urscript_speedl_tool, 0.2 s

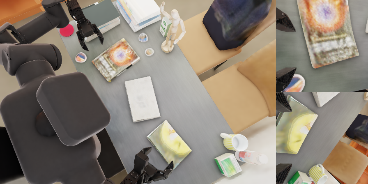R 121 909 -70, 62 62 48, 77 -40 -49, 108. L -244 1009 507, 19 91 -36, -88 0 -47, 82. Camera 1057, 0 97 23, 100 0 0

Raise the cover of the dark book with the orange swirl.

speedl(in_tool([0.000, 0.000, 0.000, 0.00, 0.00, 0.00]), a=5) # right
rq_move(1) # right
speedl(in_tool([-0.026, 0.006, 0.128, -0.01, -0.01, 0.00]), a=5) # left
rq_move(59) # left
